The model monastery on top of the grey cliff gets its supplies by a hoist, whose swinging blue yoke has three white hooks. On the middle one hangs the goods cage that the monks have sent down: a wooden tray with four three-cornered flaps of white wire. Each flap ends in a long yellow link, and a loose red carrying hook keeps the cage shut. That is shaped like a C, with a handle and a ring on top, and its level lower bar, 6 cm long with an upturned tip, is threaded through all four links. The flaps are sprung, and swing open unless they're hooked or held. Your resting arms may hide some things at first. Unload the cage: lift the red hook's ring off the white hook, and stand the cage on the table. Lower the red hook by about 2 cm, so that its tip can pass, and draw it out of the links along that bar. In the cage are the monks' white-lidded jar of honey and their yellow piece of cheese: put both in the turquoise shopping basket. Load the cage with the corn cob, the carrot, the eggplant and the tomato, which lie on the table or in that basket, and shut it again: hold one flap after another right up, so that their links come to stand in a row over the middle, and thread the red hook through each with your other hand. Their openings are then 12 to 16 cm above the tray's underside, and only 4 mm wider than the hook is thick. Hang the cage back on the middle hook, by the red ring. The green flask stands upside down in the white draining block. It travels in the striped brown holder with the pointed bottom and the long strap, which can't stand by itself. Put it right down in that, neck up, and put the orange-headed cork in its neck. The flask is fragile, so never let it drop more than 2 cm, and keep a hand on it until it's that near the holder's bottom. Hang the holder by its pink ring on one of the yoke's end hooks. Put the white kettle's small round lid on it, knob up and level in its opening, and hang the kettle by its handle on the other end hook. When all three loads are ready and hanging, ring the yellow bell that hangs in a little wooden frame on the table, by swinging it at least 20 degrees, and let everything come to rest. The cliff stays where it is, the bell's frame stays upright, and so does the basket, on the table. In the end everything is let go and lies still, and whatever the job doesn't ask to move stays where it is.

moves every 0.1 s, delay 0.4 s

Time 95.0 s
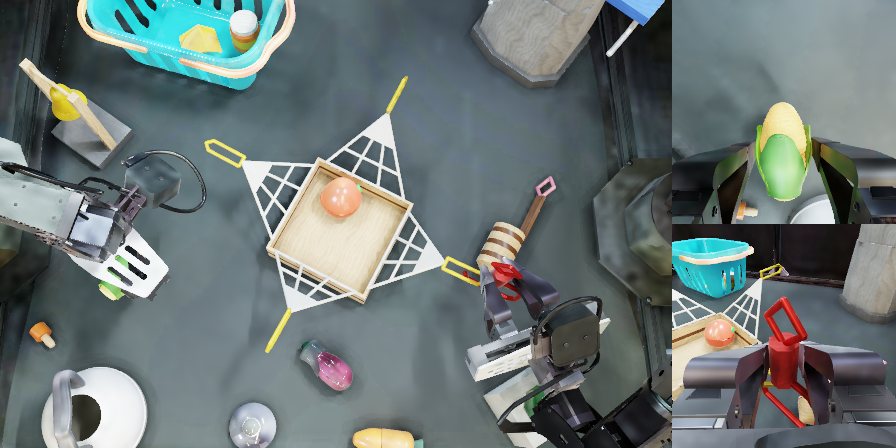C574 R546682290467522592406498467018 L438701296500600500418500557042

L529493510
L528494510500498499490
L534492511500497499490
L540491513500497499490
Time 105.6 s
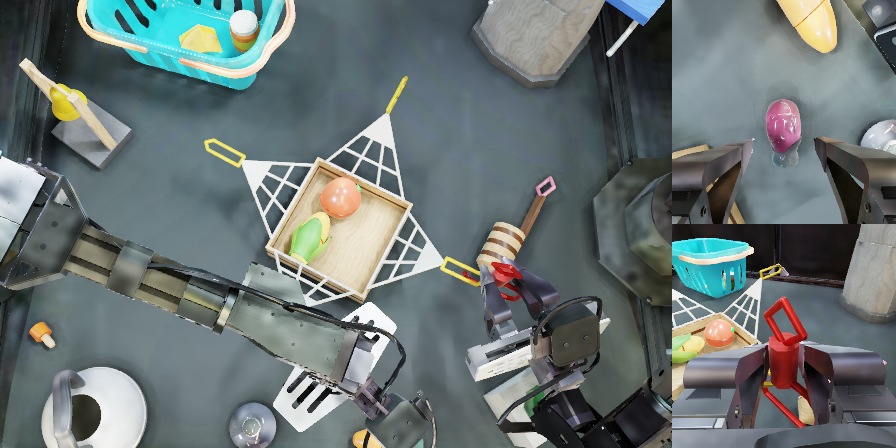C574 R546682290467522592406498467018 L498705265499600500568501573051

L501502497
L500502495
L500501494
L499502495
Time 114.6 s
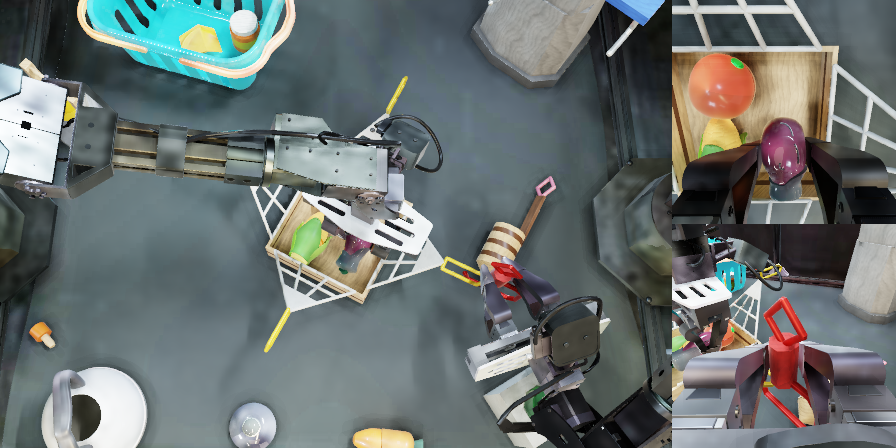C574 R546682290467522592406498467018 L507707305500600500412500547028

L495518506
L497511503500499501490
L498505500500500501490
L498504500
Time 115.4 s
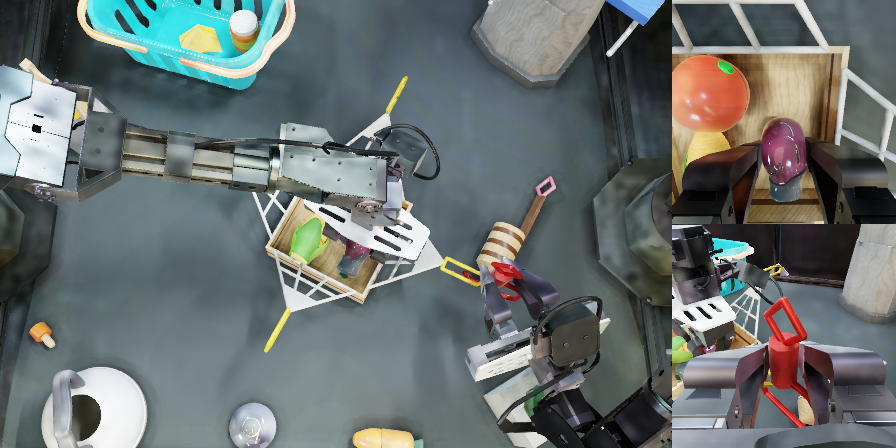C574 R546682290467522592406498467018 L507712305500600500412500547028

L499503500
L499504500
L499504500
L499503501
L498504500
L499504500
L499504500
L498504500
L499503501
L499503501500500501514
L499503500500500501509
L499503500500500501507
L499504501
L499504501
L500503501
L500503501
L499504501
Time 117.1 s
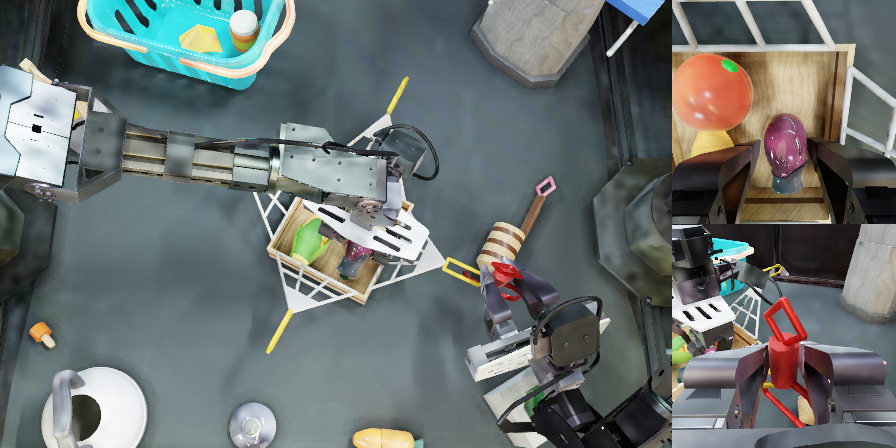C574 R546682290467522592406498467018 L507712305500600500412500547037

L500503501
L499504501
L499504502
L500502501
L500503501
L499504501
L499504501
L499504501
L499504501
L500503501
L500503501
L500479500500500500500
L501454500500500499500
L502439493501503497500
L501435485502506496500
L498460477503513496500
L496482470504519496500
L496495464505522495500
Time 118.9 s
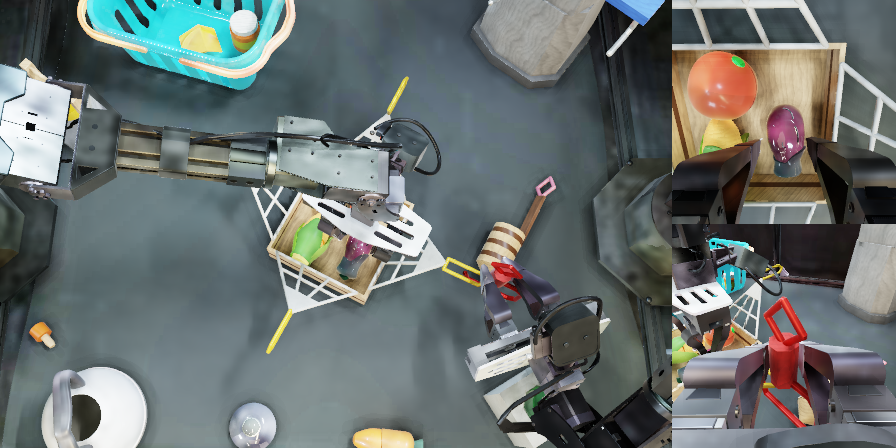C574 R546682290467522592406498467018 L507702305500600500412500547037

L495500462505522495500
L496500461505522495506
L496499460505522495506
L496499461505522495505
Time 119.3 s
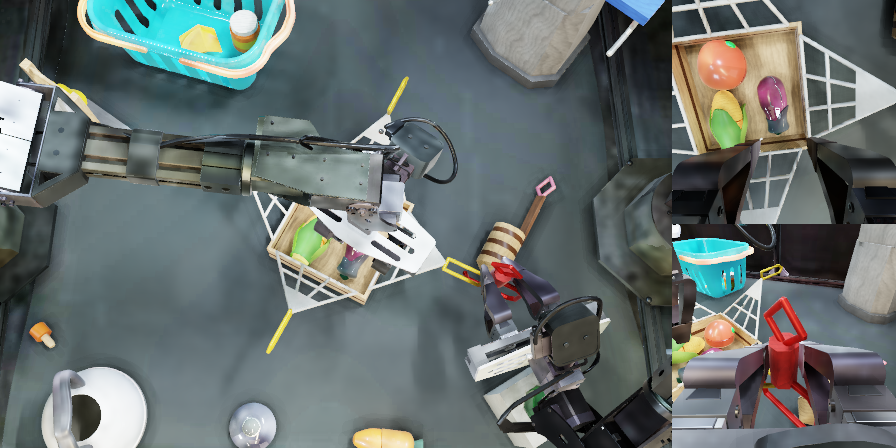C574 R546682290467522592406498467018 L506692296505600503422502562037

L495499461504522494500
L496499462504523494500
L497499463505522494500
L499503466505522495505
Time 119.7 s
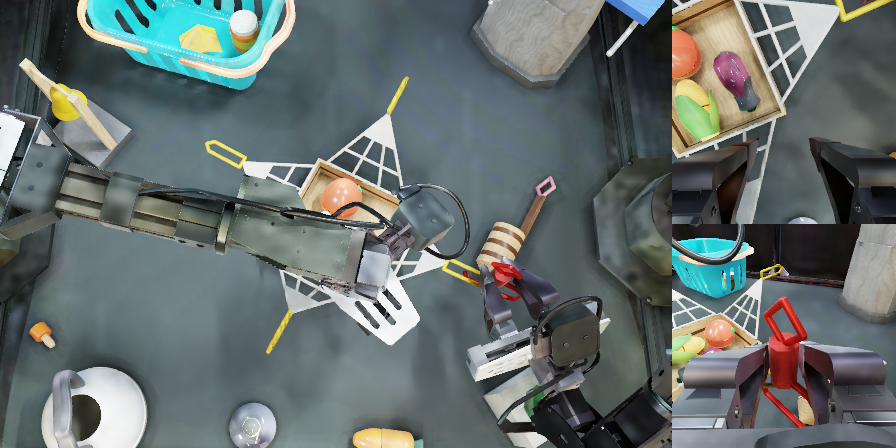C574 R546682290467522592406498467018 L506692282512599506441502581043

L501507468505522496505
L506509468504520497500
L511512465504517498500
L516513462503515498500
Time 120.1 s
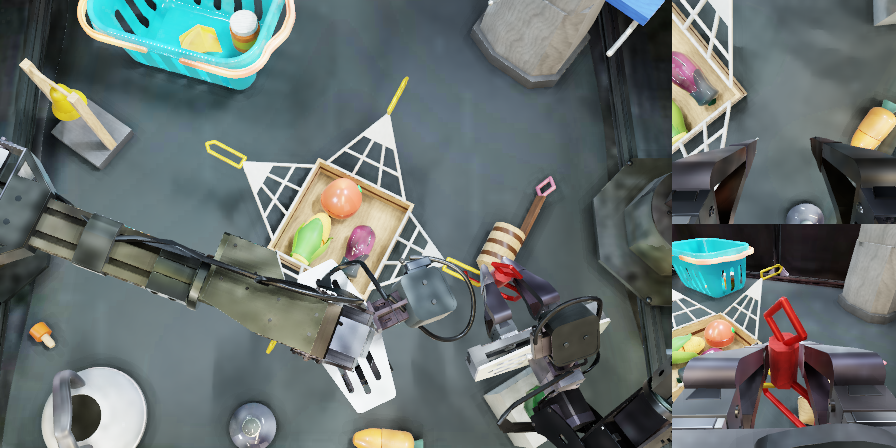C574 R546682290467522592406498467018 L505692268521598506465501594046

L511510474502510499500
L512513475501511499500
L517516473500512499500
L519518471500513500500
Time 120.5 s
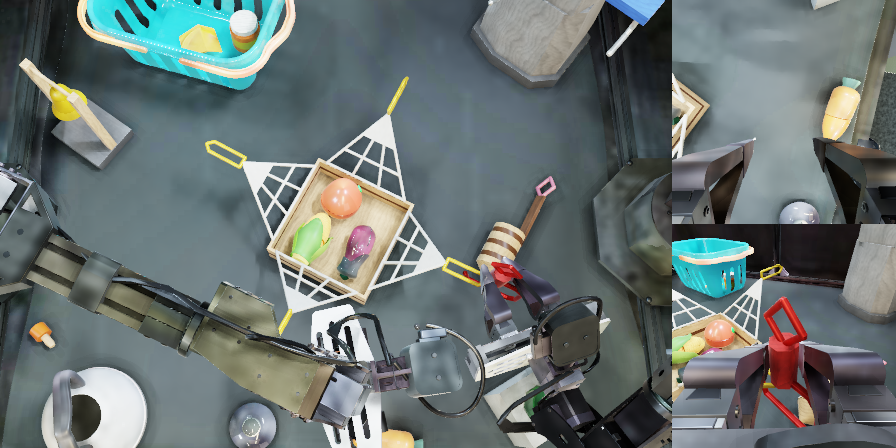C574 R546682290467522592406498467018 L508693256526597504486499599049

L512515477500510501500
L508518485500506499500
L507520490500503498500
L506522492500503498500
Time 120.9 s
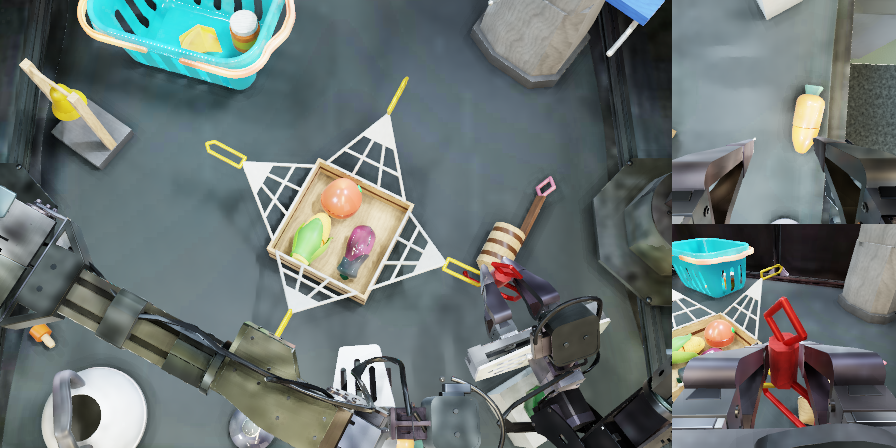C574 R546682290467522592406498467018 L514696248527596501499499600049

L505521494
L503520495
L502519497
L503515496501502499500
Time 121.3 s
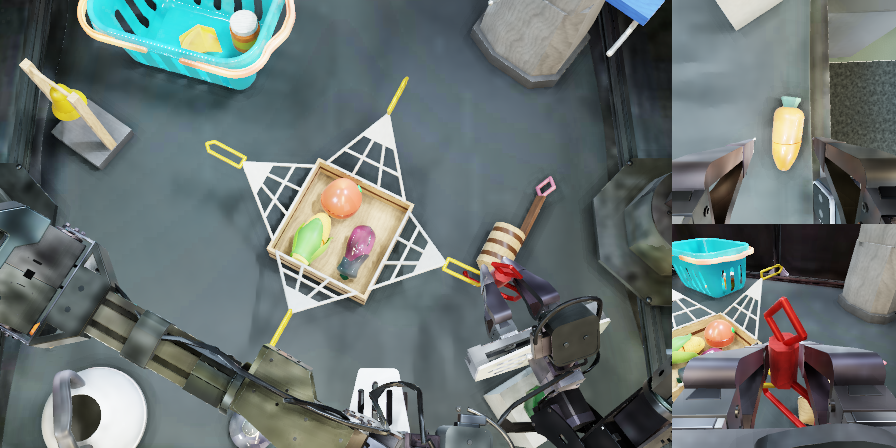C574 R546682290467522592406498467018 L516701243529596498504501600049

L503511497
L503505501
L501503503501501500500
L502502504
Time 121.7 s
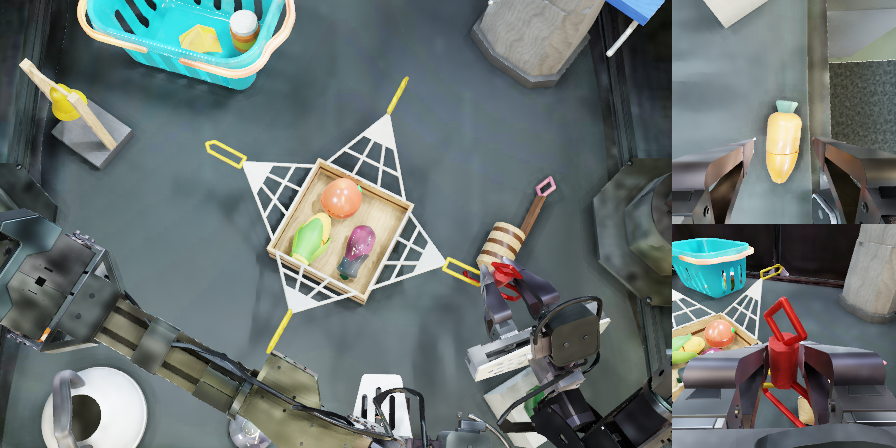C574 R546682290467522592406498467018 L517705242529596498505501600049

L501503502
L501503502
L501502502
L501502502
L501503502
L501503502
L501503502
L501503502
L501503502
L501503502
L501503502
L501503502
L501514503501500500500
L500523504
L499527505502499501500
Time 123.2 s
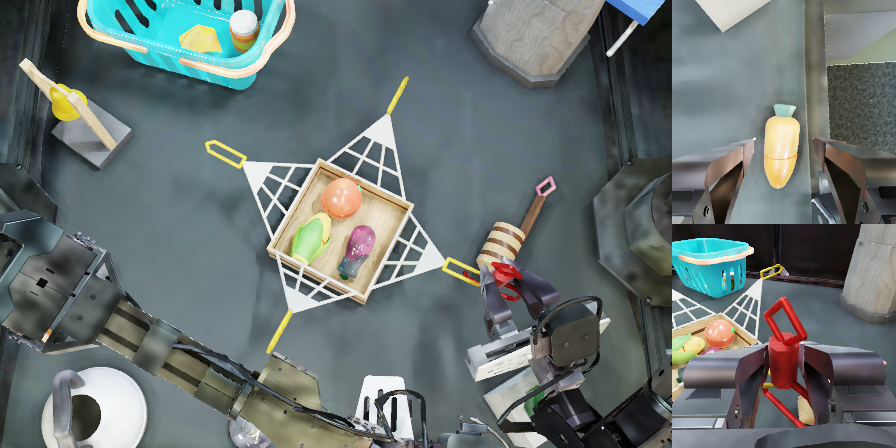C574 R546682290467522592406498467018 L518705242530595498506500600049

L499524505
L499520504
L498519503
L499516503
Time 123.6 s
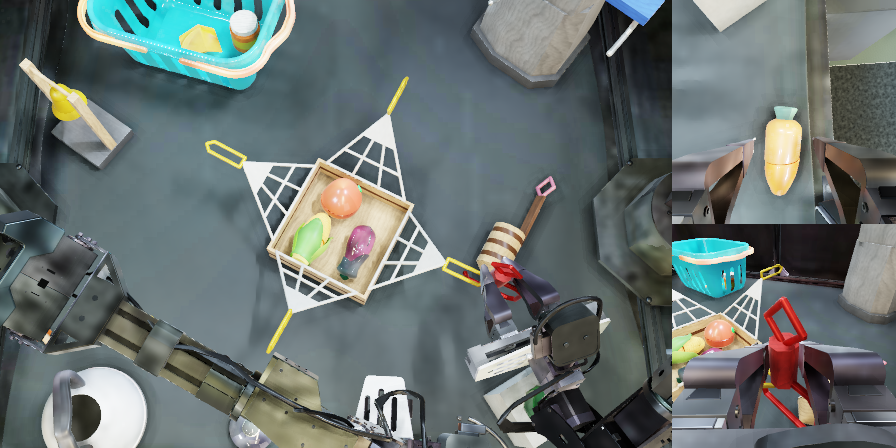C574 R546682290467522592406498467018 L518710243531595499507499600049

L499514502
L498510502
L498506502
L498506503501499501460
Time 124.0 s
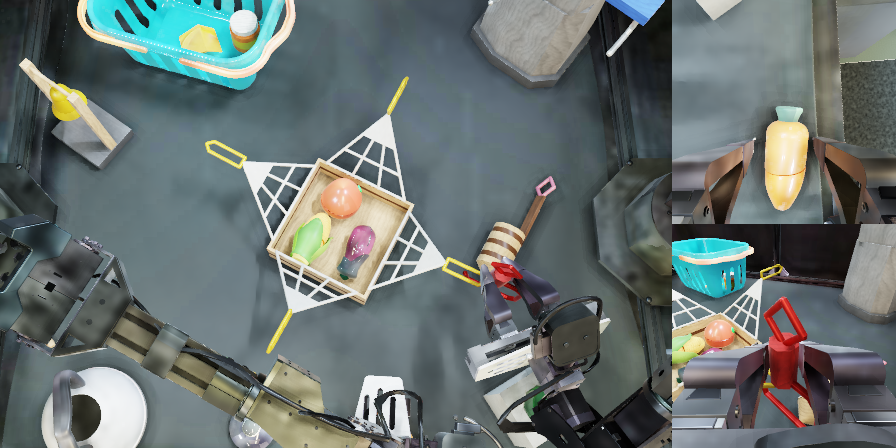C574 R546682290467522592406498467018 L518715243531595499507498600049

L498506503501499501460
L497507503501499501465
L497507503501499501474
L497506502501499502474
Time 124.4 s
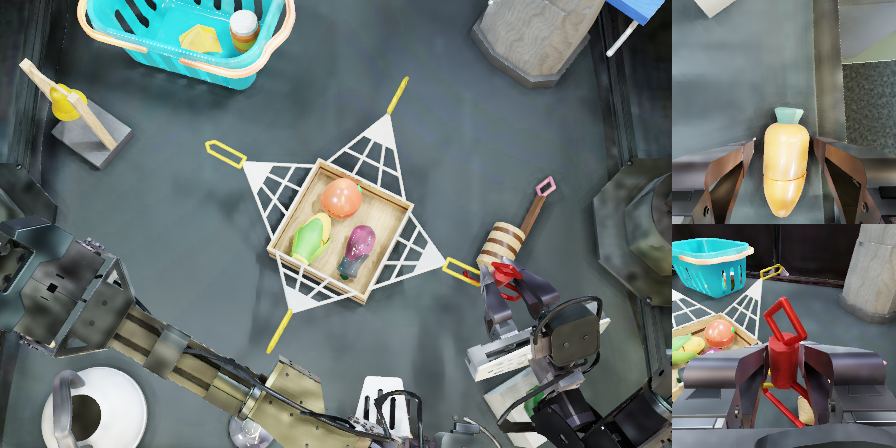C574 R546682290467522592406498467018 L518715243531595499507499600035

L497505502501499502475
L497501500499499502490
L498495498498499501490
L498496498
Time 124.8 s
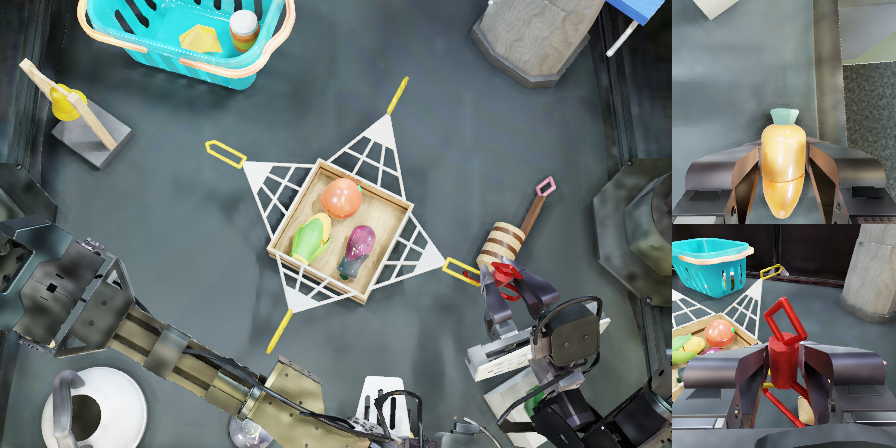C574 R546682290467522592406498467018 L519715243532595499507498600026

L499496498
L499496498
L499496499
L499496499
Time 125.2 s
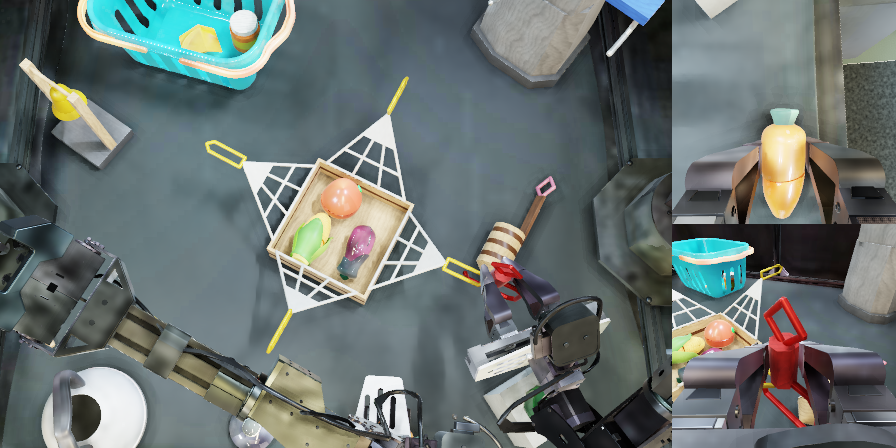C574 R546682290467522592406498467018 L518715243531595499506499600026

L500496499
L499496498
L499497499
L500496499
L500496499
L500496499
L499497499
L500496499
L499471502499499499490
L498447504498498499490
L488436520499492498490
L480435536500486497490
L479451543500485497490
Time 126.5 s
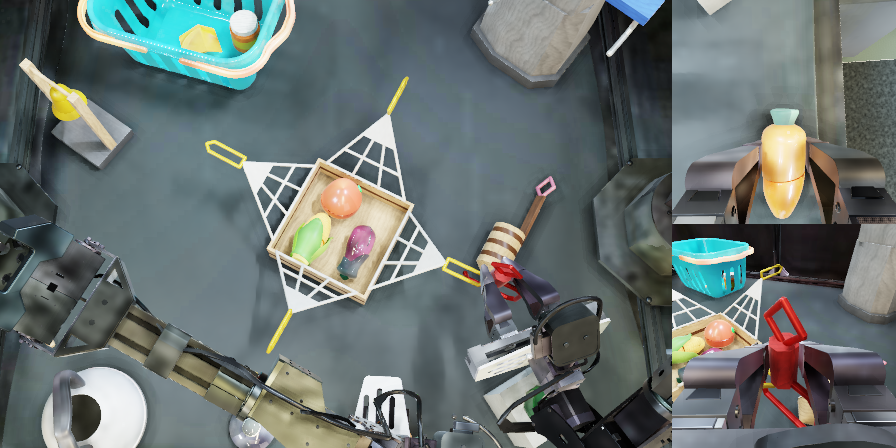C574 R546682290467522592406498467018 L517715243529596499506499600026

L481466543500486499490
L484474540500488499490
L488480529499491499490
L491484530500487499490
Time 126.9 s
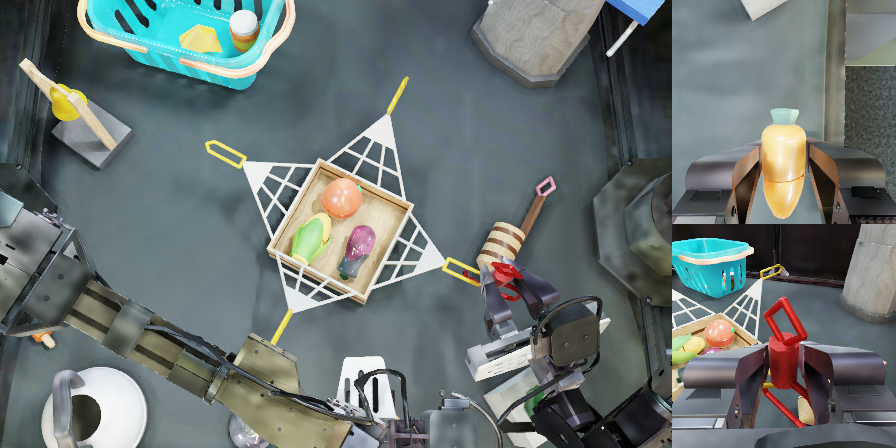C574 R546682290467522592406498467018 L511697251530595503495499600026

L490487535500481500490
L493488541500478500490
L496490545500477500490
L498491547500477499490
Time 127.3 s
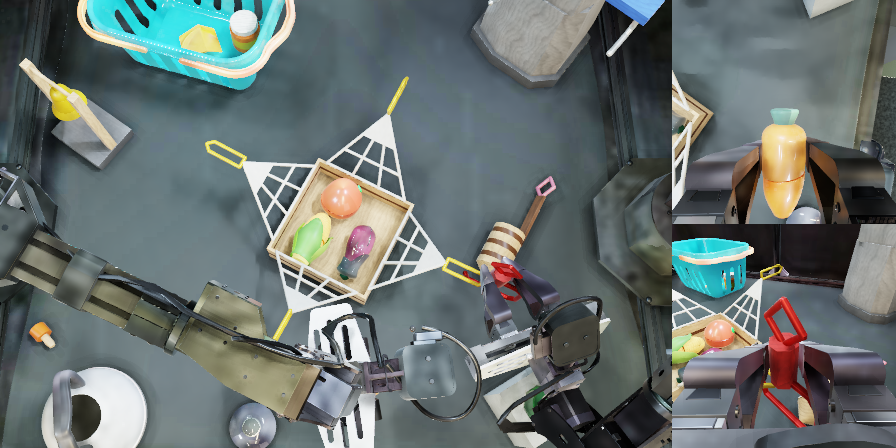C574 R546682290467522592406498467018 L506691262530595507482499598026

L498493547500477499490
L498494533501484500490
L498495533501484500490
L498495536500482500490
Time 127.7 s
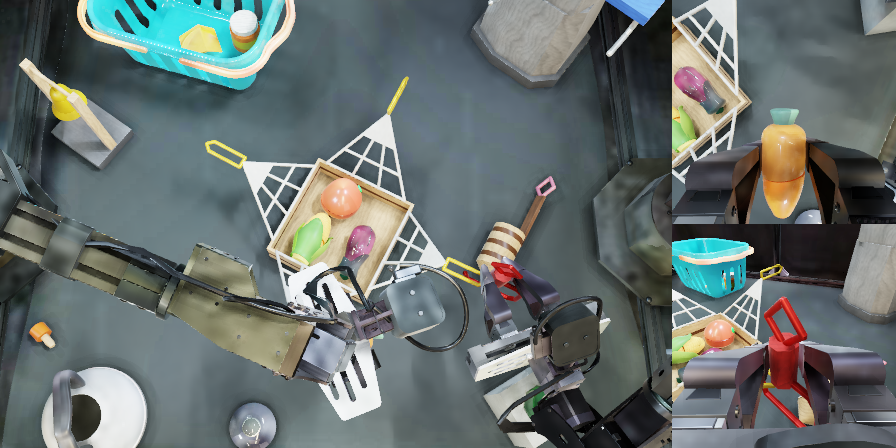C574 R546682290467522592406498467018 L505689275527595514457499590026

L498495530500486499490
L499494536500484499490
L500493538500481499490
L500494529500485499490
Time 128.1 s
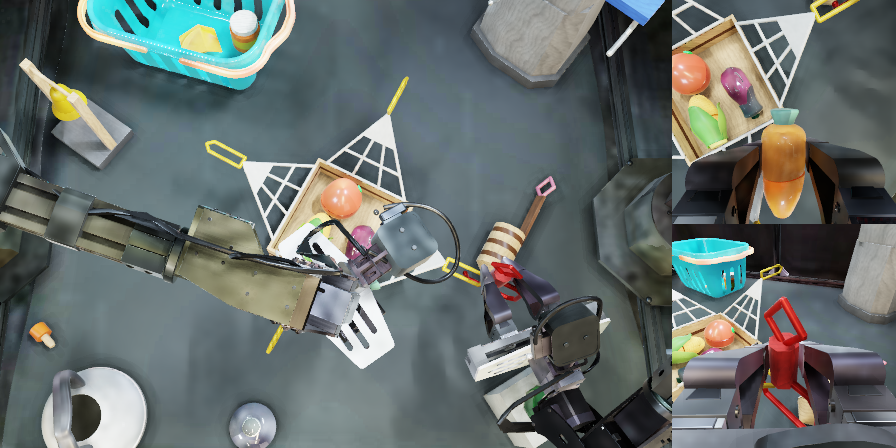C574 R546682290467522592406498467018 L504688286524595520439499580026

L502498532501484500490
L504500534501481499490
L502511536500481500490
L498524537501482502490
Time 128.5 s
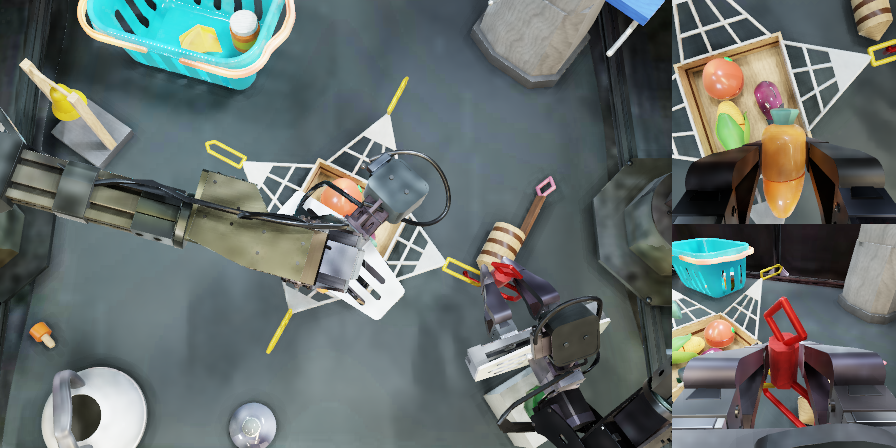C574 R546682290467522592406498467018 L504687298519595524426499567026

L498521525501489502490
L497529513501495502490
L497535505
L496539504
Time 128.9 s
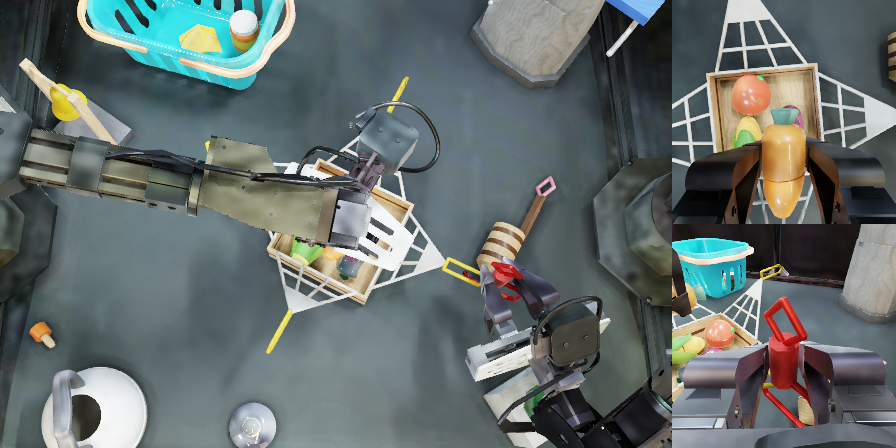C574 R546682290467522592406498467018 L505689309516595527413500550026

L496534504
L496526504
L496522504
L496520504
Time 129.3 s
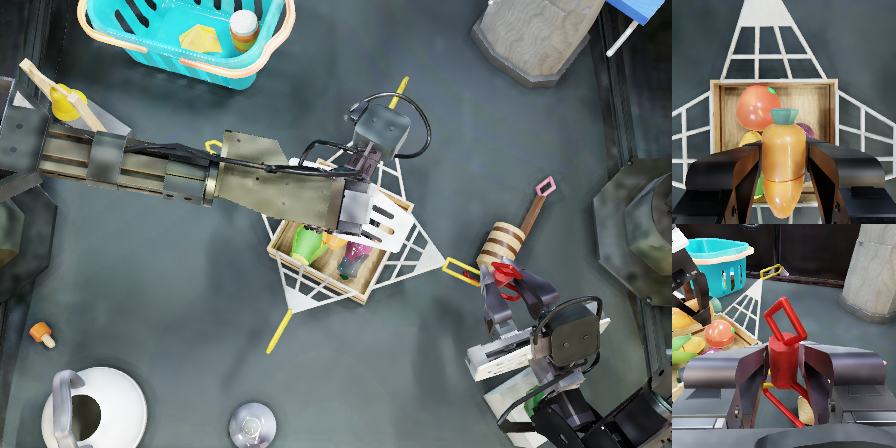C574 R546682290467522592406498467018 L505697311515595528412500547026

L496519504
L496518504
L496515504
L498508501499499502490
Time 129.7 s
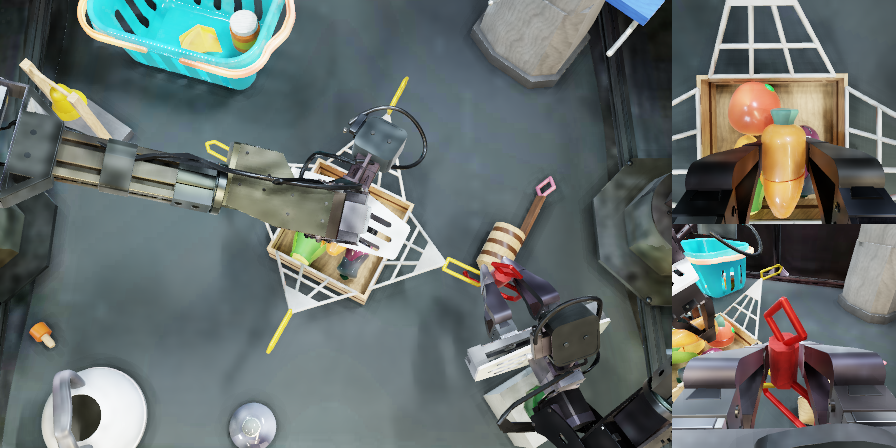C574 R546682290467522592406498467018 L505703311515595528412500547026

L499501498499499501490
hold
hold
hold
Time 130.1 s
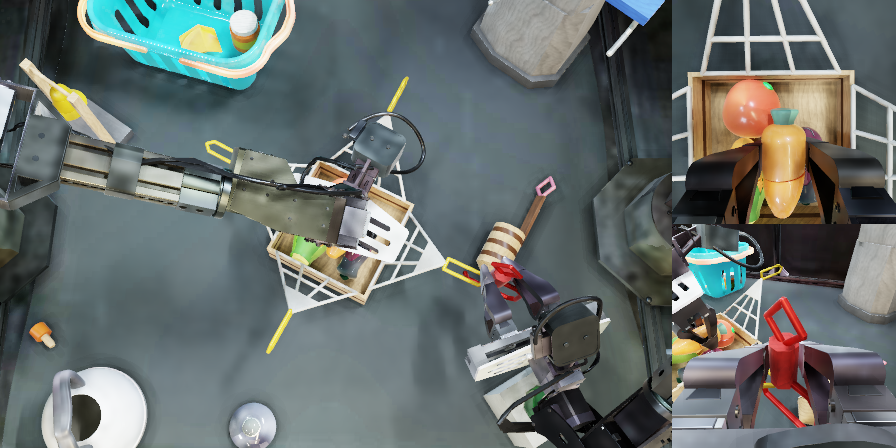C574 R546682290467522592406498467018 L505706311515595528412500547026

hold
hold
hold
L500502500
L500502500
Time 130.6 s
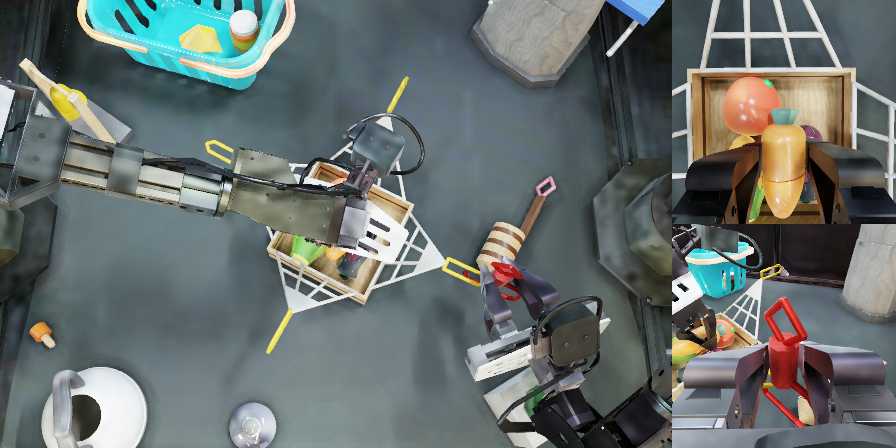C574 R546682290467522592406498467018 L504706311514595527412500547026

hold
hold
hold
L499501500500500500514
L499501500500500500514
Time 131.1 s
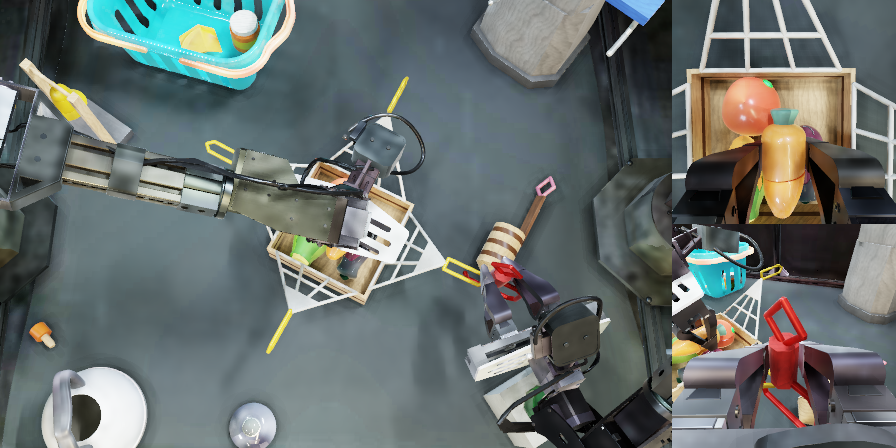C574 R546682290467522592406498467018 L504706311514595527412500547026

L499500500500500500511
hold
hold
hold
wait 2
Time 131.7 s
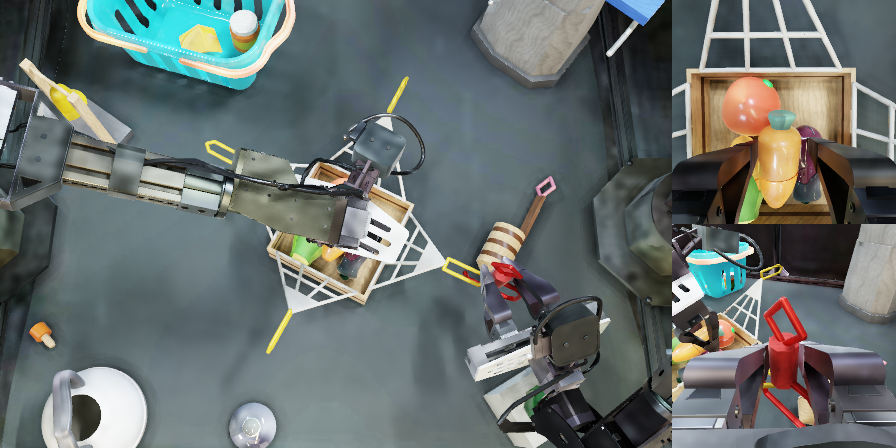C574 R546682290467522592406498467018 L504706311514595527412500547038

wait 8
R499500499501501500490 L501484499
R499500499501503499490 L501470498499500499500
R499501498501504499490 L504456497
R498500498500504499490 L505460498499500497500
R497500498499503500490 L504460497
R497499499499504500490 L503457495499502498500
R497499498500504500490 L501451493499503498500
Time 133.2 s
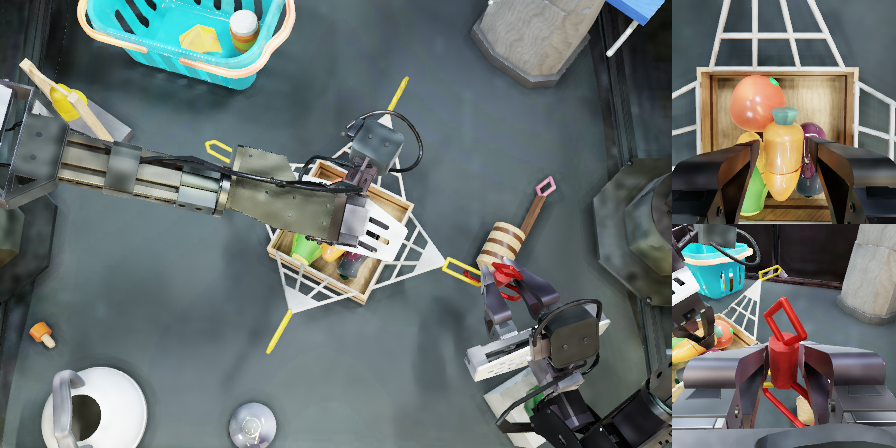C574 R546682290469521593405499468018 L503701311513595527411499546038

R497499498 L502459493499502498500
R498500499 L498470494507503496500
L495480494514505494500
L493485488518507491495
